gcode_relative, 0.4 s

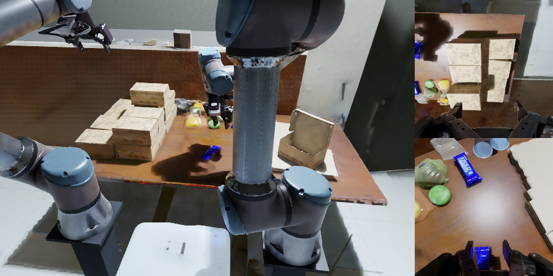R 454 -68 112, 16 -15 -97, -51 -86 5, 52. L 370 366 414, 46 0 -89, -2 100 -1, 87. Camera -491 -128 643, 84 11 -53, 13 -99 0

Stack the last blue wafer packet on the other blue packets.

T1 G91 G1 X-12.9 Y8.9 Z-10.2 A2.3 B2.3 C0.8 S52.8
T2 G91 G1 X0.0 Y0.0 Z0.0 A0.0 B0.0 C0.0 S87.6
